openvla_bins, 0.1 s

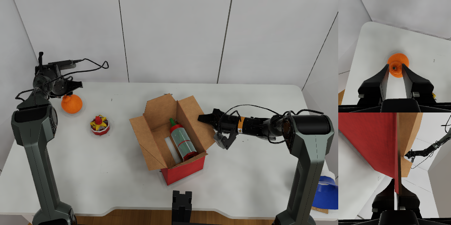R 116 23 1051, -87 -14 47, -37 -44 -82, 3. L -414 -74 1179, -10 24 97, 97 -18 14, 32. Camera 980, 0 -62 -79

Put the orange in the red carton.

128 128 128 128 128 128 0 128 128 128 128 128 128 78
